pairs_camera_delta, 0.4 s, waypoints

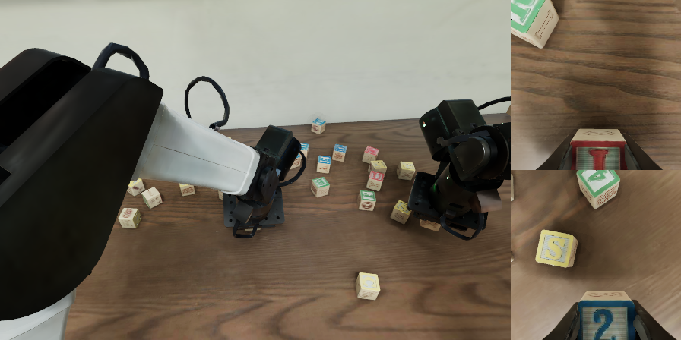R 316 79 534, 25 41 88, 88 27 -38, 30. L -6 93 601, -3 35 94, 100 -5 6, 29. Camera 491, -1 -76 -65

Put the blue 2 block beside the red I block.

R: position x=-60 y=-22 z=+3 rotation rx=+2.4 ry=-6.5 rz=-4.5 grip=-15 | L: position x=-3 y=+9 z=+0 rotation rx=-1.0 ry=+0.1 rz=-0.1 grip=+26
